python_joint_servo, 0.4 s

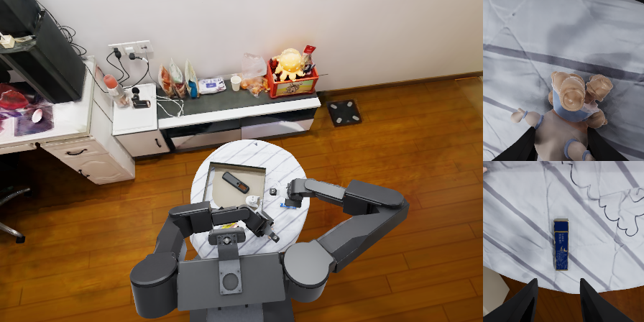R joints -67 62 102 -110 -57 20 62, 308 -276 101, 0 1 -100, 97 -23 0, 37. L joints 39 0 -85 89 13 -50 -59, 218 -158 26, 4 -36 -93, -64 71 -30, 38. Camera -14 -35 1238, 43 -3 -90, -8 -100 -1
right.servo_j([-1.177, 1.074, 1.782, -1.916, -1.003, 0.345, 1.087])
right.gripper.move(0.037)
left.servo_j([0.677, -0.007, -1.489, 1.555, 0.232, -0.877, -1.028])
left.gripper.move(0.038)

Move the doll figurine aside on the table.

left.servo_j([0.673, -0.003, -1.489, 1.544, 0.231, -0.878, -1.030])
left.gripper.move(0.057)
